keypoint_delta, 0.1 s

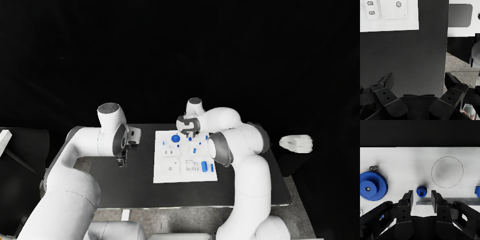R 95 1040 751, -1 100 0, 100 1 5, 31. L -234 786 438, -1 100 -2, 1 -2 -100, 85. Camera 1093, 2 76 65, 100 -2 0

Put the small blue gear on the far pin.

R500502500504501499495501498
